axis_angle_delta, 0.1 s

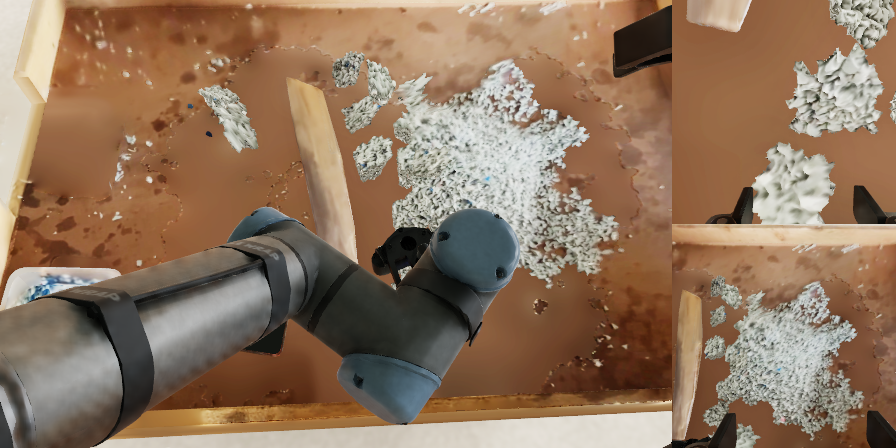R 380 -307 433, 49 0 -87, 1 -100 1, 88. L 256 -141 35, -1 1 -100, 35 -94 -1, 70. Camera 67 6 767, 46 -6 -89, -7 -100 3

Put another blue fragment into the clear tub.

right gripper: 8.8
left position: 4.0 3.2 5.7; rotation: 0.00 -0.07 -1.00 5.2; gripper: 6.9
